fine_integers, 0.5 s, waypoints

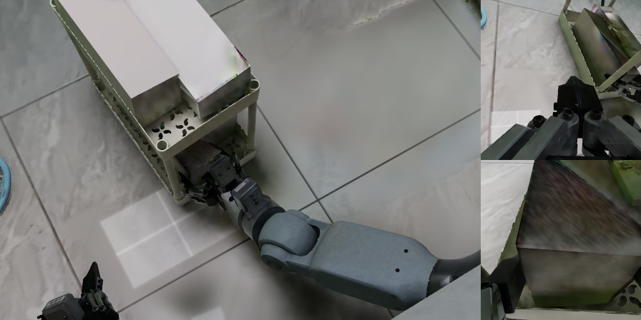R 509 -66 64, 85 16 -50, 19 -98 0, 78. L 378 179 218, 81 -36 -47, -19 -91 37, 0. Camera 118 57 1185, 29 -17 -94, -50 -87 0
50931,-6585,6365,-26313,-2501,-15148,7837,37796,17910,21783,23750,200,13014,0

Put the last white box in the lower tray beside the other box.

45630,-7759,7501,-26313,-2501,-15148,9337,37789,17894,21788,23746,199,13013,0
